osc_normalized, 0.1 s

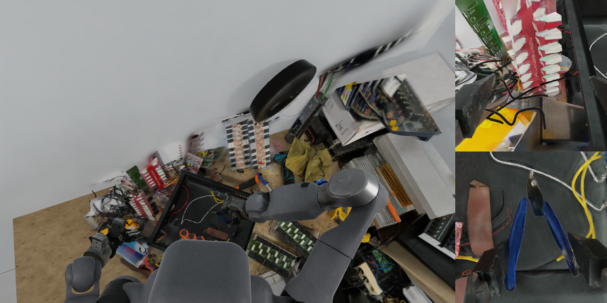R 370 -33 91, 14 33 -93, 98 -18 8, 60. L 301 333 188, 78 -21 -59, -27 -96 -2, 88. Camera 0 -32 1351, 48 2 -88, 8 -100 2

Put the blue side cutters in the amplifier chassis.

[0.003, 0.007, -0.038, 0.002, -0.004, 0.000, 0.55, 0.000, 0.000, 0.000, 0.000, 0.000, 0.000, -1.00]
